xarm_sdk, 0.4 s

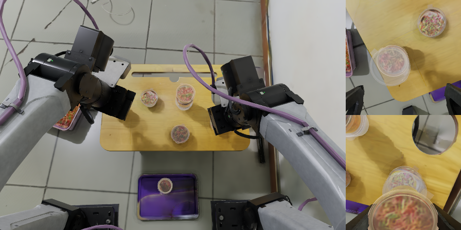R 247 -164 102, 21 5 -98, 26 -96 1, 51. L 288 124 144, 22 -11 -97, -41 -91 1, 81. Camera 58 -12 717, 31 -2 -95, -3 -100 1
right.set_servo_cartesian([247.1, -163.6, 101.7, 179.6, -12.5, 15.4])
right.set_gripper_position(479)
left.set_servo_cartesian([288.4, 123.8, 144.2, 179.6, -14.2, -23.9])
left.set_gripper_position(768)

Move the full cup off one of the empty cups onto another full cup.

right.set_servo_cartesian([233.8, -73.8, 122.0, 179.9, -16.2, 30.6])
right.set_gripper_position(442)
left.set_servo_cartesian([311.4, 134.9, 118.7, 178.0, -14.3, -17.6])
left.set_gripper_position(770)
